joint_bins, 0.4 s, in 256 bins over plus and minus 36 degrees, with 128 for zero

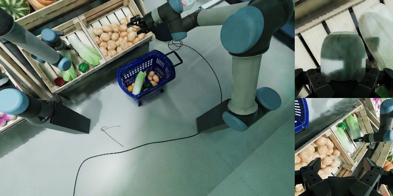R joints -147 -54 96 -171 -48 218, 457 46 773, 4 82 -58, -19 57 80, 84. L joints -210 -58 138 -181 -67 -38, 490 580 545, 35 24 -91, 21 -96 -18, 50. Camera -221 -29 1475, 33 -1 -94, -1 -100 0

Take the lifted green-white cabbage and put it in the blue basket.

128 128 128 128 128 128 254 119 76 132 174 129 120 32
